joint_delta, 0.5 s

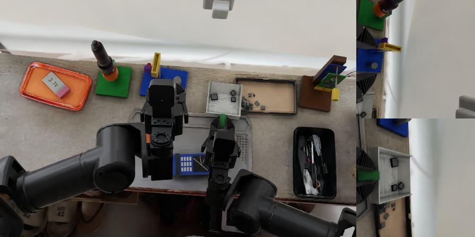R joints -22 -27 75 -94 -55 -5 -66, 437 -67 70, 86 -8 -51, -9 -100 1, 16. L joints -38 42 -61 -127 89 22 82, 466 86 256, 78 0 -62, 0 -100 0, 39. Camera 155 48 1155, 26 1 -97, 4 -100 0

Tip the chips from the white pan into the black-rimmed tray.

R490348471346383567522484 L500500500500500500500501
